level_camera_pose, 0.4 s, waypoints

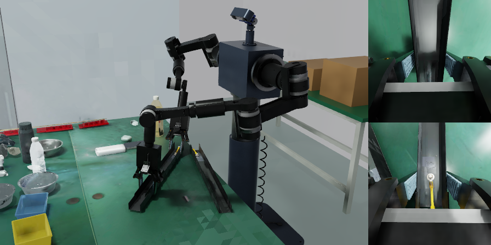R -42 830 1852, -13 87 -47, -96 0 27, 50. L -153 838 1468, -6 100 2, -96 -6 27, 52. Camera 859, 0 34 94, 100 0 0
R489708713487587453404500527050 L462709617494600502404494527052

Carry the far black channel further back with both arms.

R489702713487587453404500528042 L462704617493600502404493527044
